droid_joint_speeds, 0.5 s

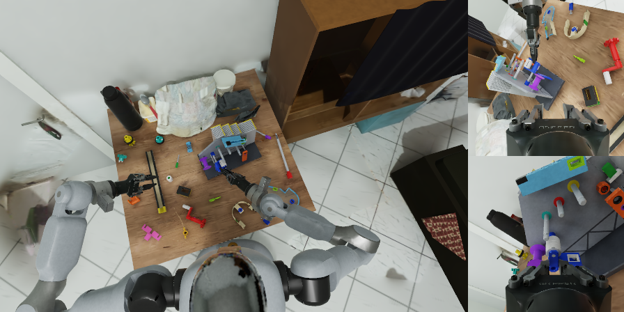R joints -48 41 -29 119 95 4 19, 451 16 132, 69 65 -32, 22 -60 -77, 16. L joints 118 -17 -85 -113 -17 -30 66, 381 288 255, 32 -67 -67, -64 37 -67, 35. Camera 78 -21 1264, 36 -2 -93, -8 -100 -1

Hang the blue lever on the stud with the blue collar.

[0.08, 0.10, 0.01, -0.10, 0.03, -0.06, 0.01, 1.00, 0.00, 0.00, 0.00, 0.00, 0.00, 0.00, 0.00, 0.66]
